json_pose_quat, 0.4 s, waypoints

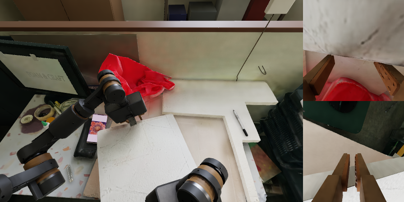R 298 -16 76, -13 35 -93, -29 88 38, 6. L 600 91 81, 6 -18 -98, -31 93 -19, 48. Base. Camera 271 -1 646, 61 3 -79, 1 -100 -3
{"right": {"position": [0.298, -0.016, 0.076], "rotation": [0.039, 0.157, -0.969, -0.188], "gripper": 0.006}, "left": {"position": [0.600, 0.091, 0.081], "rotation": [0.014, -0.157, 0.983, -0.096], "gripper": 0.048}, "base": [0.000, 0.000, 0.000]}

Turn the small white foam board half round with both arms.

{"right": {"position": [0.294, 0.008, 0.064], "rotation": [0.032, 0.076, -0.977, -0.199], "gripper": 0.004}, "left": {"position": [0.608, 0.067, 0.069], "rotation": [0.018, -0.077, 0.992, -0.094]}, "base": [0.000, 0.000, 0.001]}
